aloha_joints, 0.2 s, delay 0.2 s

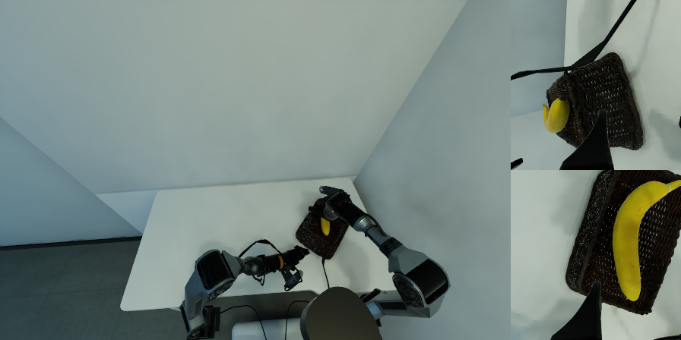R joints 23 85 -68 -16 65 46, 311 -230 201, 27 -15 -95, -32 -95 6, 79. L joints -62 111 -43 17 -31 78, 187 -112 79, 25 -81 -54, -23 49 -84, 72. Camera -57 68 962, 65 0 -76, -5 -100 -3
[-1.076, 1.940, -0.751, 0.305, -0.550, 1.370, 0.72, 0.410, 1.486, -1.184, -0.283, 1.142, 0.810, 0.79]

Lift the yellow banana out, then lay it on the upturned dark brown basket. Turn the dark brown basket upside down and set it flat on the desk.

[-1.076, 1.940, -0.751, 0.305, -0.550, 1.370, 0.73, 0.418, 1.455, -1.156, -0.288, 1.144, 0.827, 0.80]
